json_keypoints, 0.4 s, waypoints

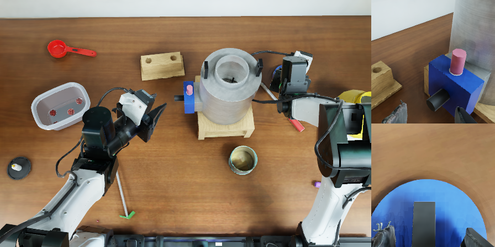R 507 -279 33, 69 -26 -67, -35 -94 1, 37. L 347 113 187, 73 -62 -28, -64 -77 4, 35. Camera 30 33 898, 35 1 -94, 1 -100 -1
{"right": {"points": [423.5, -247.1, 113.8, 516.7, -251.9, 33.1, 496.8, -305.3, 33.5]}, "left": {"points": [259.2, 188.3, 220.3, 329.1, 92.1, 188.2, 364.6, 134.4, 186.3]}}

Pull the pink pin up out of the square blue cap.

{"right": {"points": [391.9, -236.9, 166.6, 490.6, -241.3, 92.8, 470.6, -295.3, 91.7]}, "left": {"points": [300.8, 179.8, 203.8, 341.9, 67.1, 176.7, 386.8, 96.5, 175.8]}}
